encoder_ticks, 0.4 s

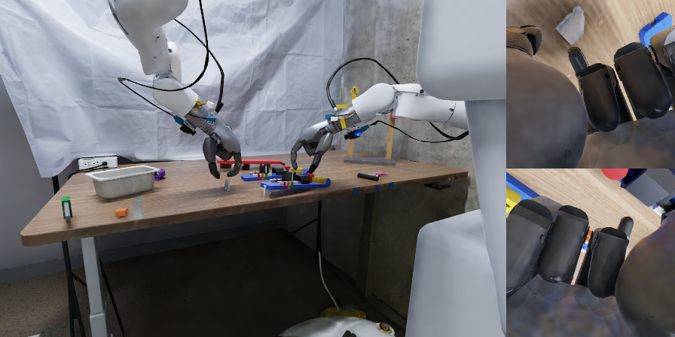R joints -65 -33 -43 -134 -71 -25 41, 347 52 67, -3 12 -99, -99 -16 1, 53, tips -76 -134 221, -75 -198 222, -31 -144 124, -10 -148 122, 4 -150 111. L joints 24 72 44 -95 95 -57 38, 421 287 53, 25 8 -96, 32 -95 0, 28, tips -51 142 226, -49 179 226, -23 143 133, -3 147 129, 11 154 117. Camera -321 512 228, 90 -39 -20, -40 -92 0
1312,1674,1560,528,1242,1768,2515,53,-76,-134,221,-75,-198,222,-31,-144,124,-10,-148,122,4,-150,111,2319,2870,2550,968,3132,1401,2476,28,-51,142,226,-49,179,226,-23,143,133,-3,147,129,11,154,117

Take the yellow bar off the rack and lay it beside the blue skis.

1338,1680,1568,461,1218,1751,2604,34,-70,-144,220,-70,-186,221,-31,-144,124,-10,-148,122,4,-150,111,2319,2870,2550,968,3132,1401,2476,30,-51,143,225,-49,179,226,-23,143,133,-3,147,129,11,154,117
